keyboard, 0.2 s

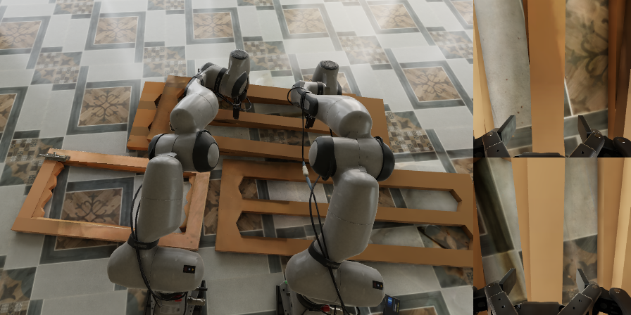R 361 1100 804, 0 100 0, -13 0 -99, 89. L 28 1097 850, 0 100 0, 13 0 99, 89. Camera 1187, 2 88 48, 100 -2 0

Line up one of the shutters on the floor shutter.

R> f14 L> a1 f14
